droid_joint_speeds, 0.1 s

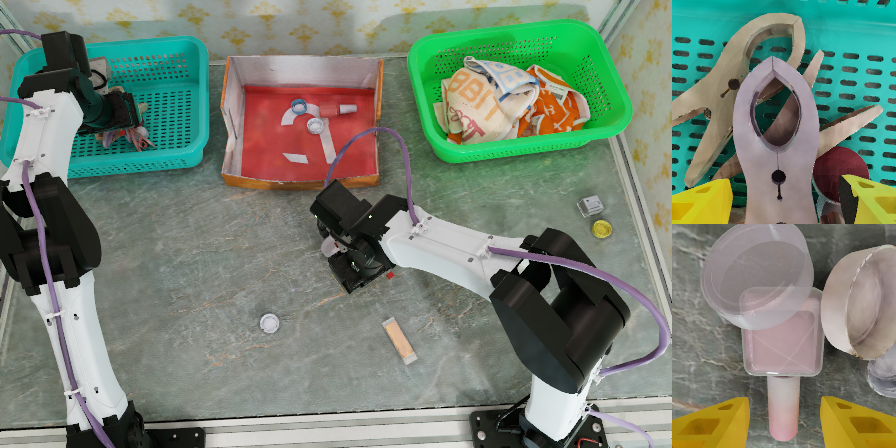R joints 43 111 71 -43 0 11, 271 -49 24, 10 9 -99, 53 -85 -2, 36. L joints 13 148 133 -49 0 -2, 594 397 44, 44 7 -90, 18 -98 1, 53. Camera 1 -2 858, 39 -1 -92, -6 -100 -1

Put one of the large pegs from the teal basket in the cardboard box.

[0.00, 0.03, -0.10, 0.17, 0.00, -0.01, 0.61, 0.00, -0.01, -0.03, 0.01, 0.00, 0.00, 0.42]
